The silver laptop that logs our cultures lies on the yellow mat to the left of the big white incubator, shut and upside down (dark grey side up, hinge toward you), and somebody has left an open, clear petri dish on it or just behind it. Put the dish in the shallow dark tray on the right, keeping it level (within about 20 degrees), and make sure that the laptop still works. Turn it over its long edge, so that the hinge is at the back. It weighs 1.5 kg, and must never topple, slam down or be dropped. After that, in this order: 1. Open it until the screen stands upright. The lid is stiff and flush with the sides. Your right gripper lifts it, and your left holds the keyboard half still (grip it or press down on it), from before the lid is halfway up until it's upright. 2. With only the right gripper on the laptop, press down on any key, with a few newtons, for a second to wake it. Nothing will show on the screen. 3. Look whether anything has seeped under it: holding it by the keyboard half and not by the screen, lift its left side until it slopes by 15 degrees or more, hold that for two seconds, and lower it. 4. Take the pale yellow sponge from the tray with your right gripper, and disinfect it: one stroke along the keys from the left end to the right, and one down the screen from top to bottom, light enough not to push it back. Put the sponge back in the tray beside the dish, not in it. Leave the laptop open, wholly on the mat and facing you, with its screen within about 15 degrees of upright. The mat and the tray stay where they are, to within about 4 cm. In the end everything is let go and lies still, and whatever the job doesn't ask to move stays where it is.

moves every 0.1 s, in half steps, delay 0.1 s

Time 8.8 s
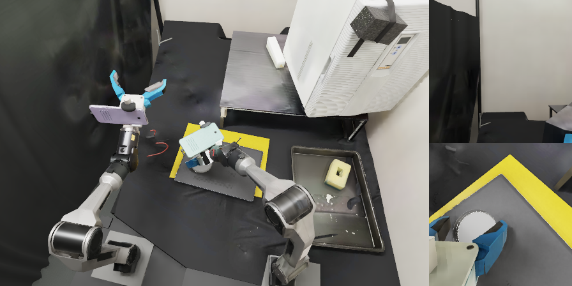C558 R485732379465581547580500559093 L439652421510473596599500489135

R500500500501500498492
R500500500500500500492
R498500499500498500492
R498500499500498500495
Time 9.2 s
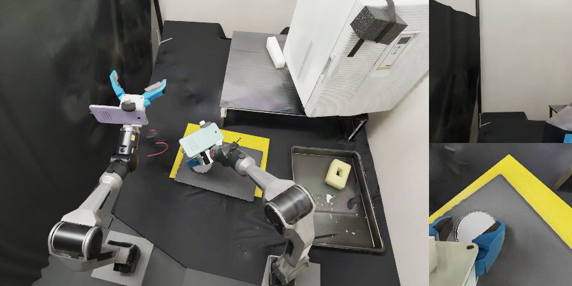C558 R486732379466581547581500559086 L439652421510473596599500489135

R498500499500498500495
R505472498500500500506
R511446496
R536434491500506500500
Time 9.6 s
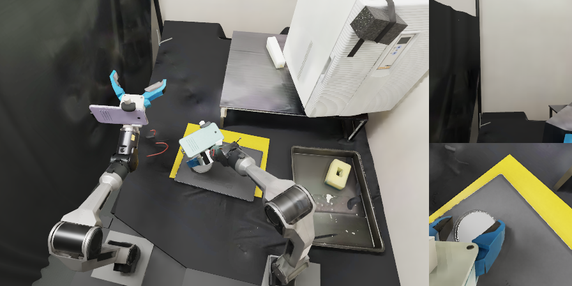C558 R486731378466582546580500560085 L439652421510473596599500489135

R559428489502510501500
R563440493502512501500
R576460486500512500500
R584472479498512499500
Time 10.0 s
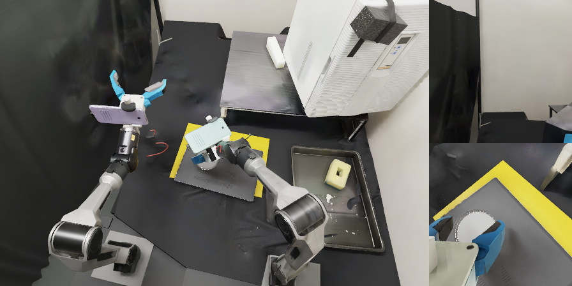C558 R493721377467581548582499557085 L439652421510473596599500489135

R586476475498512499500
R586480475500512500500
R584484474499514502500
R585490473499514502500
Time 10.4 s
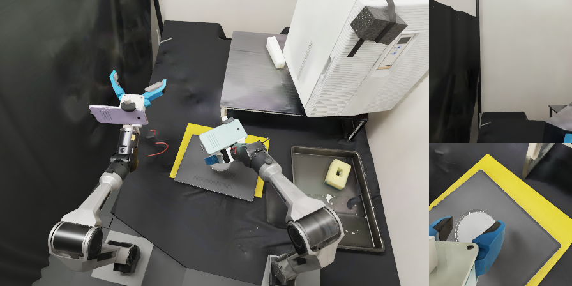C558 R506718374472582550586499551085 L439652421510473596599500489135

R585492473499514502500
R586494471499512502500
R586494471499512502500
R586494471499512502500
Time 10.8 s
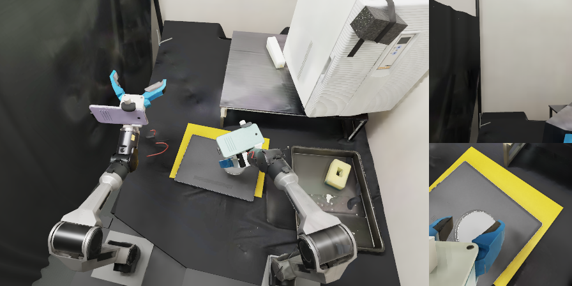C558 R521718370475582552590499544085 L439652421510473596599500489135

R584496470499512502500
R582496469500512500500
R582496469499512502500
R583496467499512502500
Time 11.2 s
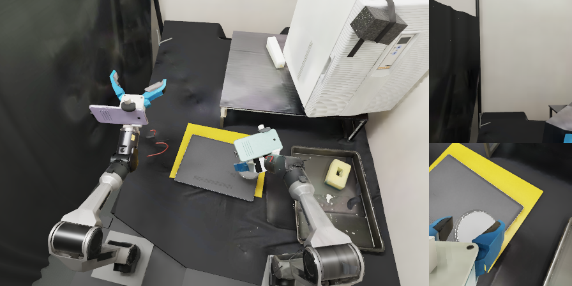C558 R535718366479582554592498538085 L439652421510473596599500489135

R583496467499512502500
R552496476499508502500
R550496476499508502500
R560496474499510502500
